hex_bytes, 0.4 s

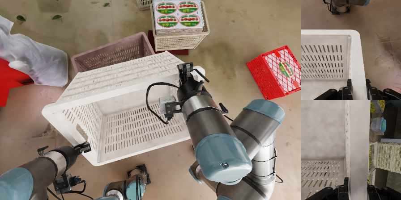R 112 409 187, -3 60 80, -17 -79 59, 29. L -271 569 -73, -5 99 16, -96 0 -28, 27. Camera 1186, 2 98 21, 100 -2 0

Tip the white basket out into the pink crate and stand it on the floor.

81B7168C894C80C7B8FFF8EC7E584880F94A7F1FEC
